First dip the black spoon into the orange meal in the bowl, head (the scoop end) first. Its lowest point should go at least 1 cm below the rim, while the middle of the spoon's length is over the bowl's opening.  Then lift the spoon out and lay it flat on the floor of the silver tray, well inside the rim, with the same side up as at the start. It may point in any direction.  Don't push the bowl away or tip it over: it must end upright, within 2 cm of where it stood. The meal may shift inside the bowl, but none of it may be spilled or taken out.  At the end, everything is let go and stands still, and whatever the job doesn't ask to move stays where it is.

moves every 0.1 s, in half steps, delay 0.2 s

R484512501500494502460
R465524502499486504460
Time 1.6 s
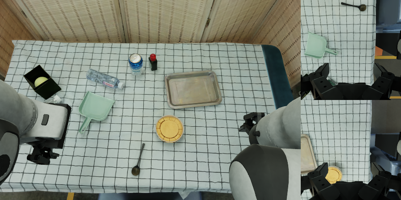C567 R563637271502600503493503400085e551556150 L437638280501600501492501400085e427555160

R441540501499476506460
R422556504498466510469
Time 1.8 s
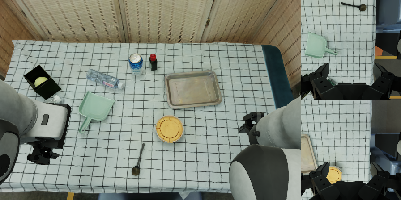C567 R562637271502600503494503400072e552556150 L437638280501600501492501400085e427555160

R436552502499472508477
R435558502499470508486
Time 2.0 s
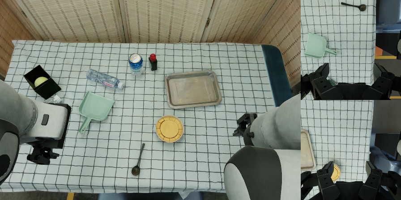C567 R555640271499600503503503400050e554555151 L437638280501600501492501400085e427555160

R432560504498468510495
R436556502498468510500
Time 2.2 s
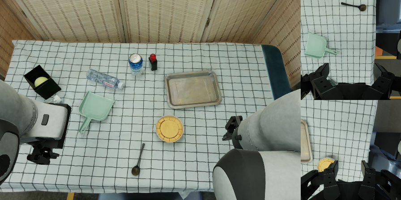C567 R551644271497600502510502401040e555555153 L437638280501600501492501400085e427555160

R428560503498466510500
R424562502498464510500
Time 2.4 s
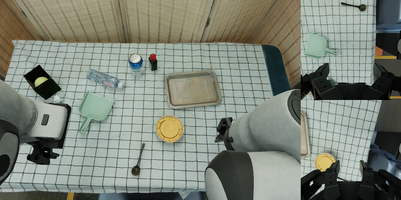C567 R547646272495600501516502401041e556554154 L437638280501600501492501400085e427555160

R431558501498468510500
R429562501496466509500
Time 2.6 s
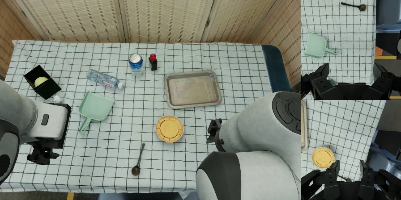C567 R542649272493600501524502403041e557553157 L437638280501600501492501400085e427555160

R426564502496464509500
R432558504496468509500
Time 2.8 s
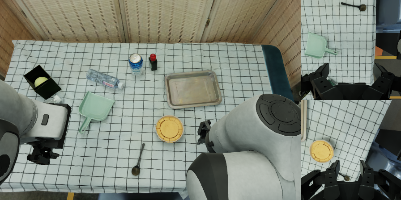C567 R537653272491600499532502405041e558552160 L437638280501600501492501400085e427555160

R428562503494466509500
R426564502494464509500
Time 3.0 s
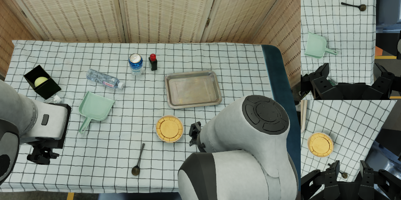C567 R532657272489599498540502408041e559551163 L437638280501600501492501400085e427555160

R432558504494466509500
R429560507492466509500
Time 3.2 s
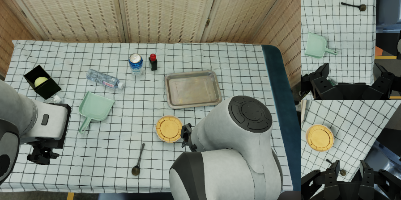C567 R527660272487599495548502412041e559550168 L437638280501600501492501400085e427555160

R425560508492464509500
R431554511493468507500
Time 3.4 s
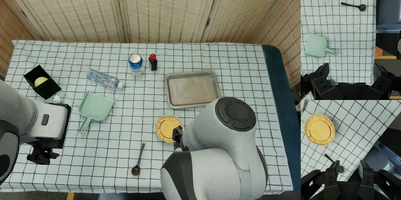C567 R521665271486599492557502418041e558548174 L437638280501600501492501400085e427555160

R428558513493466507500
R424564514493464507500
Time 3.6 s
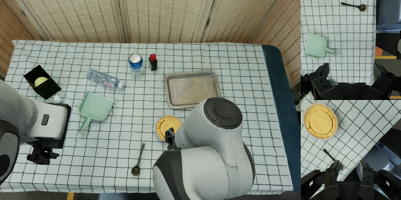C567 R516668271485598489563501423041e557548179 L437638280501600501492501400085e427555160

R432560514493468507500
R428566513491466506500
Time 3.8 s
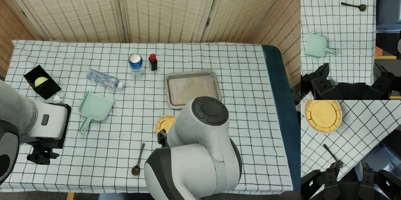C567 R513671271485598487568501427041e556547183 L437638280501600501492501400085e427555160

R426572513491464506500
R435566512491466506500
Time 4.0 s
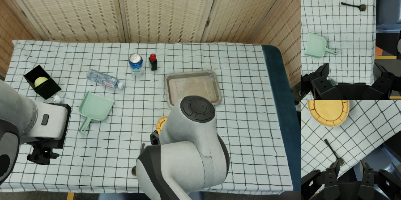C567 R508675271484598484574501432041e553547189 L437638280501600501492501400085e427555160

R433572512491466504500
R433578512491464504500
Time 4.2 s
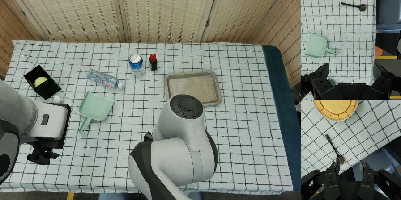C567 R503679271485597481579500439041e550548195 L437638280501600501492501400085e427555160

R439572511491468504500
R441576511491468504500
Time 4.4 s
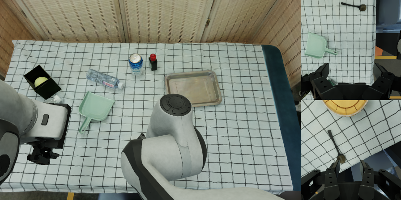C567 R499683272486596478584500446041e547549201 L437638280501600501492501400085e427555160

R445574512491470504500
R451568511493472505500
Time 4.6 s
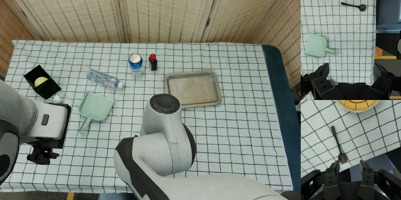C567 R496688272487596474588499453041e544550207 L437638280501600501492501400085e427555160

R457562510493478505500
R466554508495482505500
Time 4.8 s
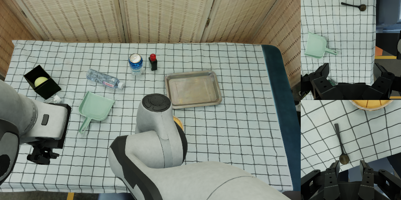C567 R493692272489595472592499460041e540552212 L437638280501600501492501400085e427555160

R472546507495486505500
R474540507497488504500
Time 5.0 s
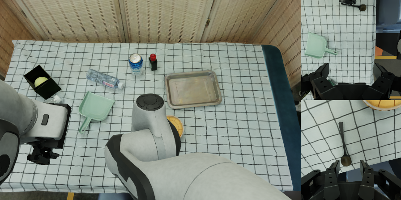C567 R491696272490595470593499464041e538554216 L437638280501600501492501400085e427555160

R477534506497490504500
R479530504499492504500
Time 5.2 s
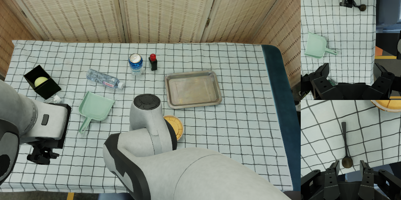C567 R489698272490594468594499467041e537555218 L437638280501600501492501400085e427555160

R481530505500494502500
R483530503500494502500
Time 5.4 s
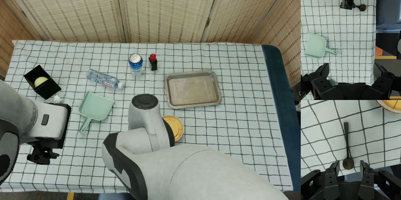C567 R488700273491594468595499469041e536556220 L437638280501600501492501400085e427555160

R483528503
R485524503
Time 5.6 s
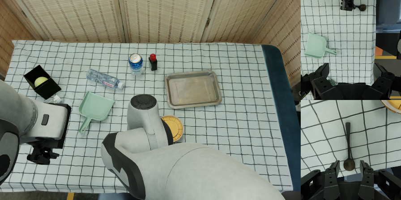C567 R488701273491594467595499470041e535557221 L437638280501600501492501400085e427555160

R487518504
R489514502
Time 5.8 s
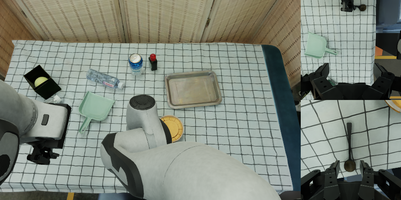C567 R487702273491594467596499470041e534558222 L437638280501600501492501400085e427555160

R491512502
R491512502
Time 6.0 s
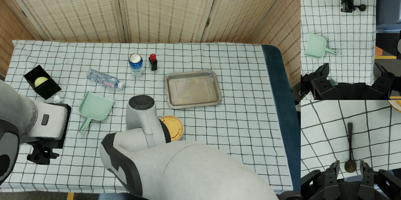C567 R487702273491594467596499471041e534558222 L437638280501600501492501400085e427555160

R491512502
R492510500
R494508501
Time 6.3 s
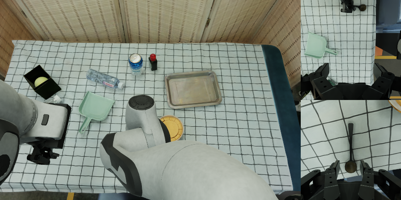C567 R487703273491594467596499471041e534558223 L437638280501600501492501400085e427555160

R496504501
hold
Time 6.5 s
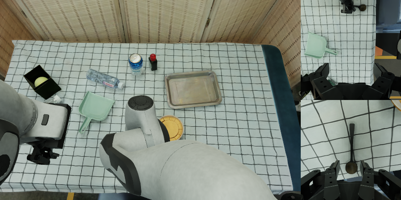C567 R486704273491594467596499472041e534559223 L437638280501600501492501400085e427555160

hold
hold
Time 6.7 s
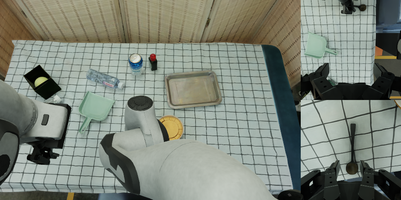C567 R486704273491594467596499472041e533559224 L437638280501600501492501400085e427555160

hold
hold
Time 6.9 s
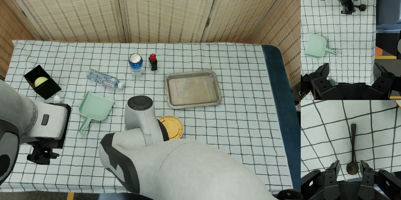C567 R486704273491594467596500472041e533559224 L437638280501600501492501400085e427555160

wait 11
R504504499
R504510501
R504510501
R506516503
R506522503
R507528503
R507532505
R507528505
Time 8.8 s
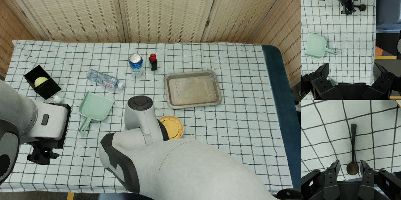C567 R486705273491594467596500472041e533559224 L437638280501600501492501400085e427555160

R505526505
R505524507
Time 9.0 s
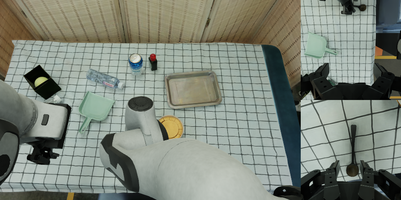C567 R486706273491594467596500472041e533560225 L437638280501600501492501400085e427555160

R503524507
R503526507
